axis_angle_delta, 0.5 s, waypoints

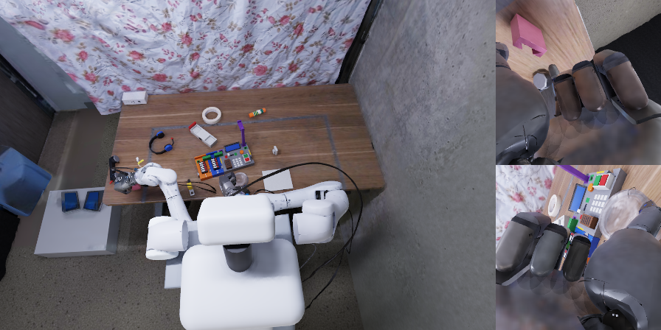R 360 20 127, 74 -44 -50, -52 -85 -2, 91, tips -57 -104 237, -61 -212 242, -20 -140 138, -1 -142 133, 16 -149 128. L 398 550 67, 0 1 -100, -29 96 1, 56, tips -91 130 214, -93 202 219, -43 152 124, -25 150 119, -8 162 112. Camera -192 -21 1305, 47 -1 -88, -6 -100 -1

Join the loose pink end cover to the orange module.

right position: -0.7 -0.1 -0.7; rotation: 0.05 -0.11 -0.99 3.0; gripper: 9.4; thumb: 0.0 -0.1 0.0; index: 0.0 0.0 0.0; ring: 0.0 0.0 0.0
left position: 0.0 0.0 0.0; rotation: -0.72 -0.68 0.09 0.1; gripper: 5.5; thumb: 0.0 0.0 0.0; index: 0.0 0.0 0.0; little: 0.0 0.0 0.0
